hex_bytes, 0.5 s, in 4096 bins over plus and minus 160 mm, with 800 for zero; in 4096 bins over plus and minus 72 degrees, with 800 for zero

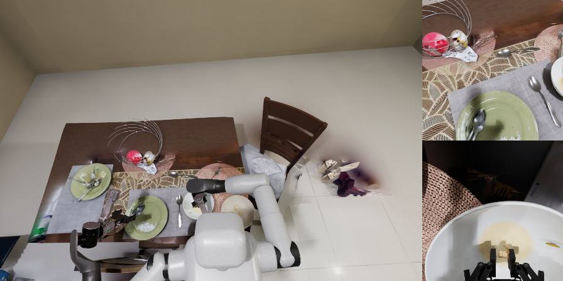R -103 1318 413, 1 100 0, -91 0 -41, 16. L -442 1092 303, 17 82 54, 96 -1 -28, 71. Camera 1373, -2 83 55, 100 3 0

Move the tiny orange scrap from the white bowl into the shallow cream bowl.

7DB81E55E8007FC801F66800800800800800800000
